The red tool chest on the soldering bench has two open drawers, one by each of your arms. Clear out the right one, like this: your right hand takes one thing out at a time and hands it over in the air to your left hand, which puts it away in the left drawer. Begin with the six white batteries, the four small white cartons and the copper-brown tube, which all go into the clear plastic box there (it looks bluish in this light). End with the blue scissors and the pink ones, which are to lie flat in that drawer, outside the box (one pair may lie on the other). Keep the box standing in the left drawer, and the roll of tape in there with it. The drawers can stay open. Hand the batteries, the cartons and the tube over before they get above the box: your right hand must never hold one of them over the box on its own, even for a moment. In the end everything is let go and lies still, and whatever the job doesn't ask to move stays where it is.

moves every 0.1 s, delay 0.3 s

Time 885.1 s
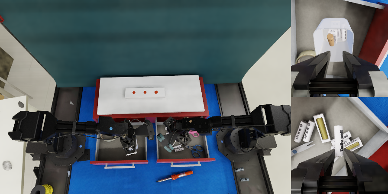C566 R535732298482598501437488577013 L482721289506600498522497403020

R486470493495512520500 L520475497502505478500
R486470492495511520500 L519475497502504478500
R486469492494511520500 L520475496502504477500
R486470492493511520500 L520474496503505477500
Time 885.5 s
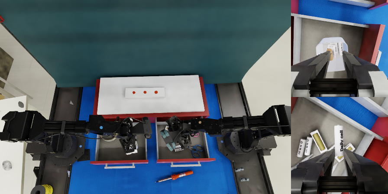C566 R531723296461592502454479586013 L489713290531595499517494402020

R486470492492510520500 L520474496503505477500
R487471493492510519500 L520473496503504477500
R487470493491509519500 L520474495503504477500
R487470493491508520500 L519475495503504478500
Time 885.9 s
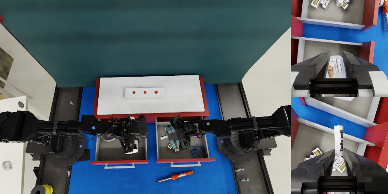C566 R527714294442582501472479593013 L495706290554584501512494401020

R487470493490508520500 L519474495503504477500
R487470493489508520500 L519473495504504477500
R487469493488507519500 L519473496504503477500
R487470492488506519500 L519472495504503477500
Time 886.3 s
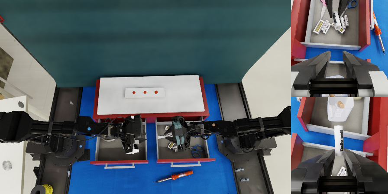C566 R523706292427568501487485598013 L502699290574568502507495400020

R491478494492504513500 L513480495502502485500
R496487496497502507500 L506489496501501492500
R499493498500500503500 L502496496
R499495498 L502497496
